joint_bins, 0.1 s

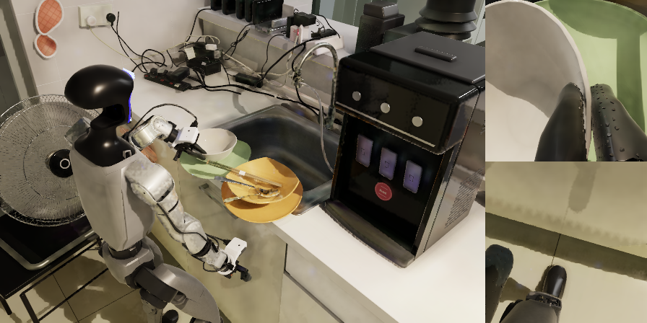R joints -17 -9 -6 79 -6 -4 4, 249 -186 -275, 56 -2 -83, 7 -99 7, 77. L joints -35 19 -35 -36 38 75 -66, 310 12 69, 57 -53 -63, -82 -34 -46, 5. Camera -443 -793 784, 63 54 -56, 65 -76 0

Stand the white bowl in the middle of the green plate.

128 128 128 128 128 128 128 253 128 128 128 127 128 127 129 0
